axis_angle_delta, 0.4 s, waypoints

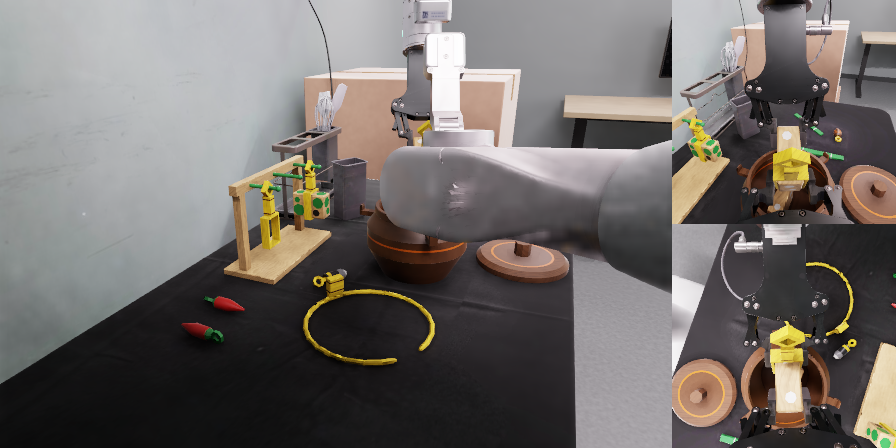R 474 10 214, -15 37 -92, 93 38 0, 26. L 454 56 188, 37 -90 -22, -93 -38 0, 33. Camera 275 695 364, 42 -83 -37, -90 -44 -2

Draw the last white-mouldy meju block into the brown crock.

right position: 0.6 -1.4 0.5; rotation: -0.57 -0.50 -0.65 0.6; gripper: 0.0
left position: -0.5 1.3 -0.7; rotation: 0.58 0.57 0.58 0.4; gripper: 2.3
